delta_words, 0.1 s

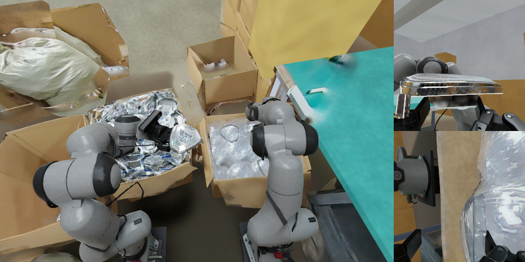R 379 1099 505, 0 61 -79, 0 79 61, 86. L -72 736 426, 79 -35 -50, -53 0 -84, 67. Camera 1551, -2 84 54, 100 3 0

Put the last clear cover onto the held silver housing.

R down 1 near 1 close 41 L right 0 tipaway 0 close 40
